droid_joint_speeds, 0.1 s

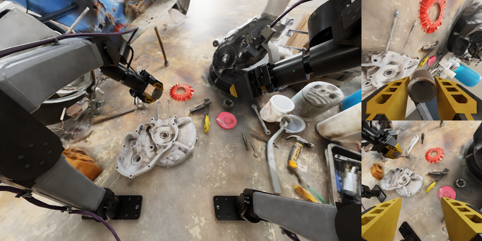R joints -12 86 94 -81 -39 -38, 310 -189 285, 35 56 -75, 59 -75 -29, 70. L joints -6 107 94 -62 39 -47, 386 82 181, 12 -64 -76, 54 -60 59, 42. Camera 53 -19 531, 51 1 -86, 0 -100 -1

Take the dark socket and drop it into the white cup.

[0.41, 0.52, -0.18, 0.44, -1.02, -0.67, 0.25, -0.09, -0.22, -0.45, 0.65, 0.97, -0.11, 1.00]
